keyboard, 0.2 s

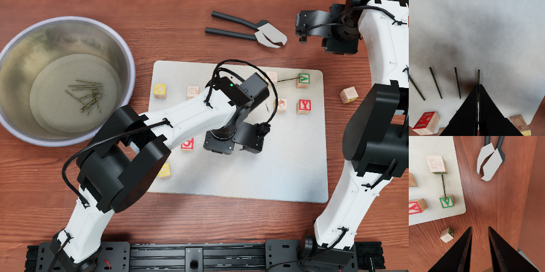R 306 722 475, 4 95 31, 11 -32 94, 26. L 45 833 256, -2 100 -2, -23 -2 -97, 3. Camera 856, 1 95 31, 100 -1 0

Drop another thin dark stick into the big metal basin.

L> a10 r33 w3 q1 x3
